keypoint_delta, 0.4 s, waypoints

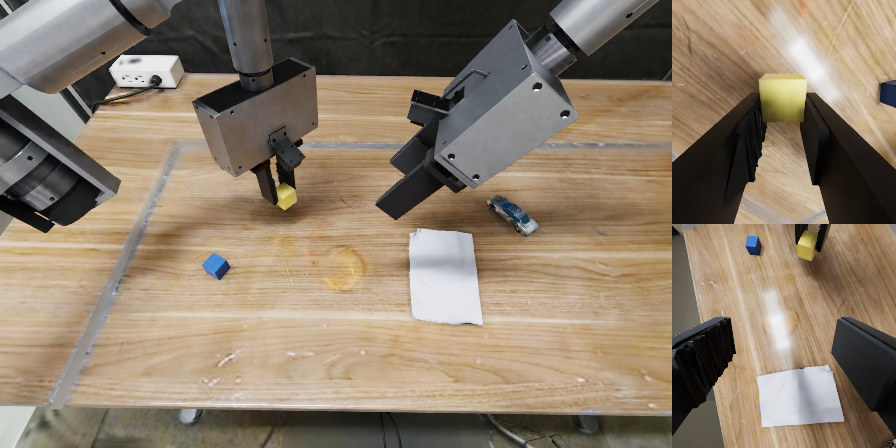R 75 263 250, -52 86 2, 29 16 94, 72. L -84 361 329, 1 100 -6, -67 -4 -74, 25. Base. Head 0 54. Camera 437, 1 81 59, 100 -1 0

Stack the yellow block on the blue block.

R500500500 L435498430506501504491501504 B500500500 E500499
